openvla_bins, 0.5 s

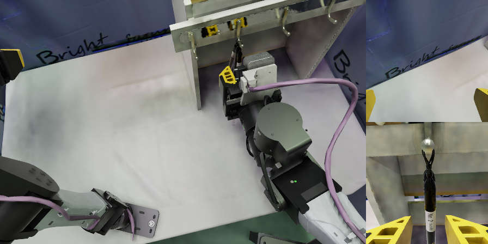R 107 -100 499, -21 -86 47, 97 -24 -2, 31. L -395 -150 547, 28 -58 77, 96 19 -20, 94. Camera 713, -10 -34 -94

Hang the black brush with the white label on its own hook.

128 128 126 128 128 128 0 128 128 128 128 128 128 255
